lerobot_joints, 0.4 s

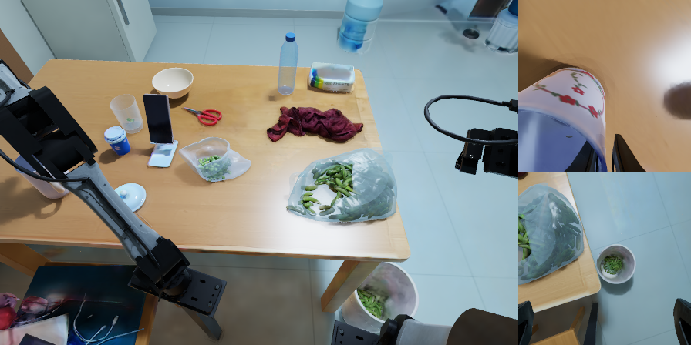R joints -13 77 99 -84 -5 -12, 274 -280 318, 47 -2 -88, 0 -100 2, 98. L joints 68 131 124 -75 0 0, 177 674 118, 5 13 -99, 93 -37 -1, 14. Camera -124 -6 698, 57 19 -80, 32 -95 0
{"right_j1.pos": -13.5, "right_j2.pos": 77.3, "right_j3.pos": 99.2, "right_j4.pos": -84.4, "right_j5.pos": -5.2, "right_j6.pos": -12.4, "right_grip.pos": 100, "left_j1.pos": 68.1, "left_j2.pos": 131.0, "left_j3.pos": 124.0, "left_j4.pos": -74.9, "left_j5.pos": -0.3, "left_j6.pos": -0.4, "left_grip.pos": 14}

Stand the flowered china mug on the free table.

{"right_j1.pos": -13.5, "right_j2.pos": 77.3, "right_j3.pos": 99.2, "right_j4.pos": -84.4, "right_j5.pos": -5.2, "right_j6.pos": -12.4, "right_grip.pos": 100, "left_j1.pos": 68.5, "left_j2.pos": 131.3, "left_j3.pos": 123.4, "left_j4.pos": -75.2, "left_j5.pos": -0.2, "left_j6.pos": 0.0, "left_grip.pos": 11}
